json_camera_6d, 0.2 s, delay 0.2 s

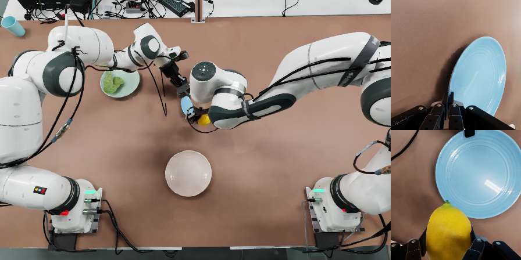R 29 -54 1002, 2 33 94, 82 -55 18, 60. L -44 -188 1149, 53 68 51, 55 18 -82, 5. Camera 1021, -2 -37 -93
{"right": {"position": [0.029, -0.054, 1.002], "rotation": [-0.574, -0.771, 0.277, 0.819, -0.546, 0.176], "gripper": 0.060}, "left": {"position": [-0.044, -0.188, 1.149], "rotation": [0.644, -0.712, 0.280, 0.551, 0.177, -0.816], "gripper": 0.005}}

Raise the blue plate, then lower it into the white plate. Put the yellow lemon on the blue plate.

{"right": {"position": [0.024, -0.102, 1.026], "rotation": [-0.588, -0.748, 0.308, 0.809, -0.550, 0.207], "gripper": 0.019}, "left": {"position": [-0.044, -0.188, 1.148], "rotation": [0.645, -0.711, 0.280, 0.550, 0.178, -0.816], "gripper": 0.000}}
